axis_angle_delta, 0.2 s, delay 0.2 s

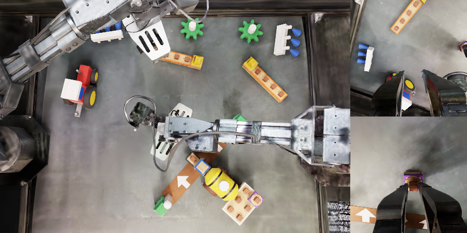R 43 0 32, -1 0 -100, 86 -51 -1, 12. L 238 63 238, 1 -2 -100, -86 -50 0, 26. Camera -6 -8 861, 12 1 -99, 0 -100 -1

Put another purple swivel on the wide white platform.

right position: -0.6 0.3 3.6; rotation: 1.00 -0.04 0.04 0.6; gripper: 0.0
left position: 0.0 0.1 -0.1; rotation: 0.86 0.48 0.18 0.2; gripper: 2.8
